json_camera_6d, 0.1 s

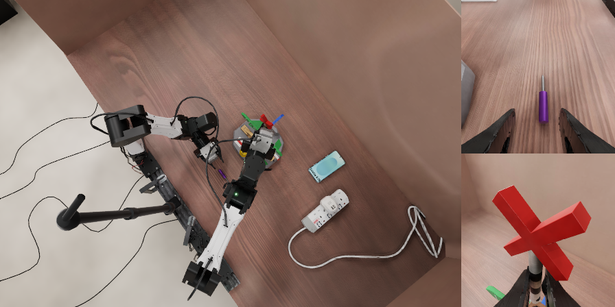R 107 -82 1078, 31 -87 39, 95 31 -5, 9. L -51 40 1350, 53 77 37, -80 59 -8, 37. Camera 1406, 0 -15 -99
{"right": {"position": [0.107, -0.082, 1.078], "rotation": [0.075, -0.383, -0.921, 0.949, 0.310, -0.052], "gripper": 0.009}, "left": {"position": [-0.051, 0.040, 1.350], "rotation": [0.281, 0.251, -0.926, -0.802, 0.591, -0.083], "gripper": 0.037}}

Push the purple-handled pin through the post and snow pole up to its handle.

{"right": {"position": [0.107, -0.083, 1.078], "rotation": [0.075, -0.382, -0.921, 0.949, 0.312, -0.052], "gripper": 0.000}, "left": {"position": [-0.054, 0.049, 1.366], "rotation": [0.303, 0.268, -0.915, -0.802, 0.590, -0.092], "gripper": 0.038}}
